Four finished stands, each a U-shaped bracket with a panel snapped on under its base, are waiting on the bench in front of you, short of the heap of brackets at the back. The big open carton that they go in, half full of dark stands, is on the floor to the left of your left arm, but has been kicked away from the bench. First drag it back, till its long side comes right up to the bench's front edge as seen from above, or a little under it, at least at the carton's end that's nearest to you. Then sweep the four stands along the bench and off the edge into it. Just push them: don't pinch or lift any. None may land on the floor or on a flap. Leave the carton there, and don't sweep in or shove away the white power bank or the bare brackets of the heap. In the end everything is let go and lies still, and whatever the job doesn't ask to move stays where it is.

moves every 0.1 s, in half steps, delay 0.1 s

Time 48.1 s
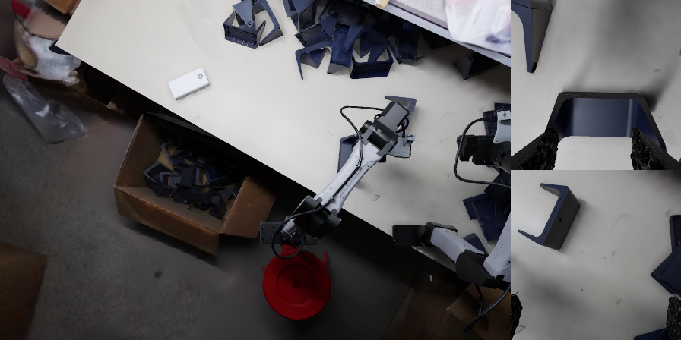C582 R620723290497588547600503501094 L563755287525597497490500401049

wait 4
L504528498
L511554495
L515580490
L517592490
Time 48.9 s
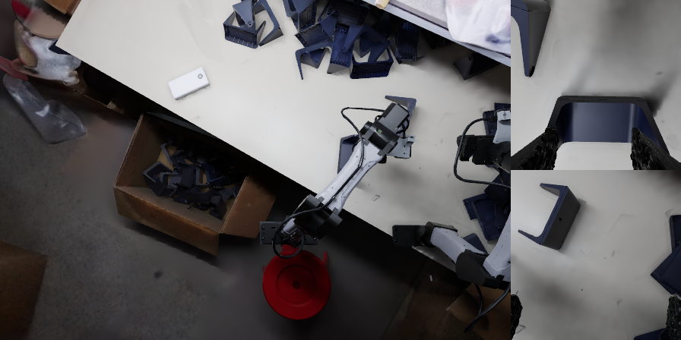C582 R620723290497588547600503501094 L565759286524597496489499401049

L520590498
L520592502
L517596504
L513600505
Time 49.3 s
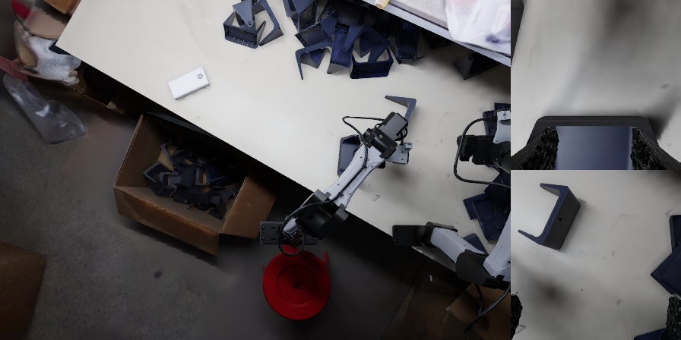C582 R620723290497588547600503501094 L567773284524597495488498401049

L509598507
L507596507
L503580508506498499500
L499566508506498499500
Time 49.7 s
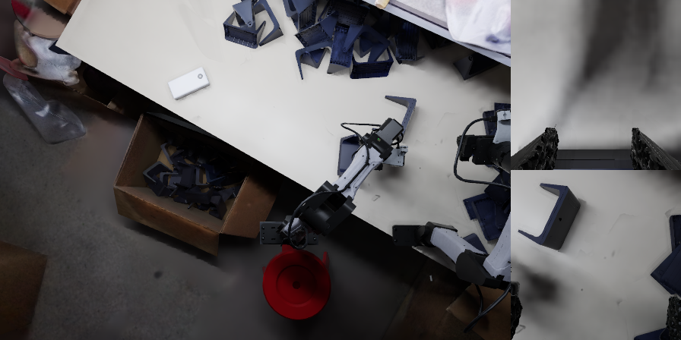C582 R620723290497588547600503501094 L569787283524597494488497401049

L495550509506498499500
L491542507
L476534505
L464526504
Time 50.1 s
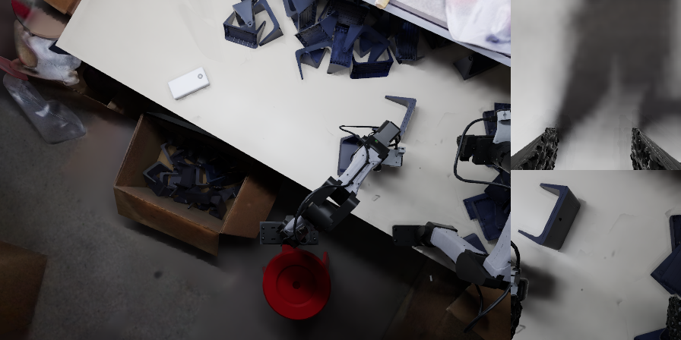C582 R620723290497588547600503501094 L570794284526596496488499401049

L456518503
L449512508
L428512518501492506500
L409512529501486508500
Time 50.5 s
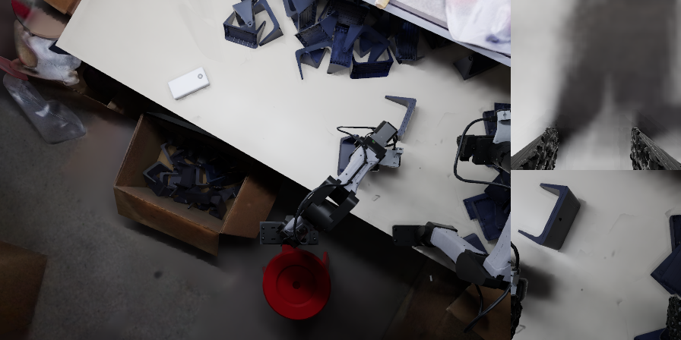C582 R620723290497588547600503501094 L569795285528596496487500401049

L391510537501484510500
L384508538501482512500
L380508538502484514500
L379506534502484514500
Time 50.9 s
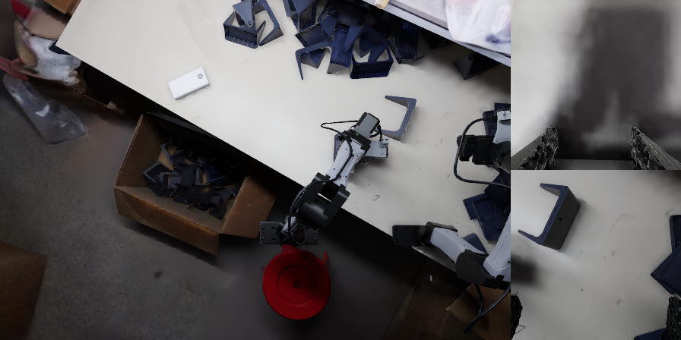C582 R620723290497588547600503501094 L559795292531595498496499400049

L381506530500484514500
L380506526500486514500
L382506522498486514500
L383506519497488512500
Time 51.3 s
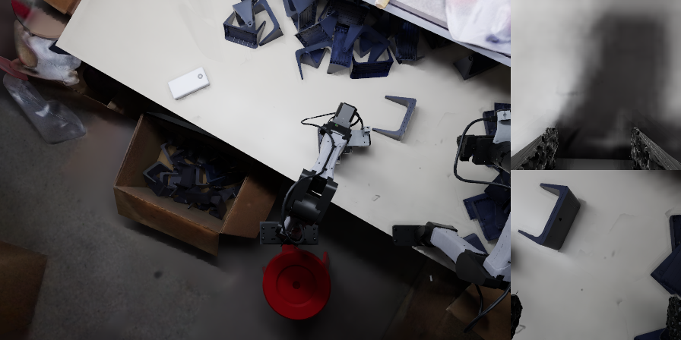C582 R620723290497588547600503501094 L545795301530595503506501400049

L385506517495488513500
L387506519495488513500
L391506519495488511500
L394506522495488511500
